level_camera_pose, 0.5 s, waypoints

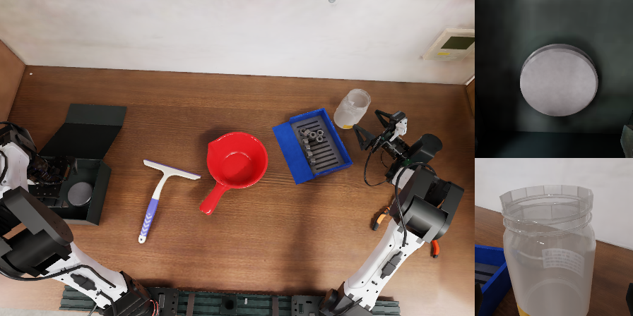R 415 821 468, -57 7 82, 82 5 56, 94. L -474 821 245, 4 100 -5, 4 4 100, 94. Camera 901, 1 92 38, 100 -1 0
R604705367443507582582505556094 L382705311504600495504504600094

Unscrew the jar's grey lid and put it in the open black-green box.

R599680350445532577581500558095 L383684310500600501504499600095
